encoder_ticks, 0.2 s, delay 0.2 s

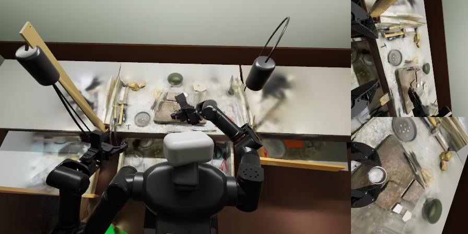R joints -54 -20 49 -100 -95 66 -54, 512 57 80, 52 38 -76, 59 -81 0, 41. L joints 43 30 96 -160 105 79 -1, 273 338 227, 80 -22 -56, -27 -96 -1, 92. Camera -132 16 1151, 50 3 -87, 5 -100 -1
1433,1820,2609,908,962,2801,1437,41,2535,2392,3143,224,3237,2944,2038,92

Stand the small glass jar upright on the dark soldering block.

1434,1811,2627,906,978,2785,1456,31,2535,2392,3143,224,3237,2944,2038,92
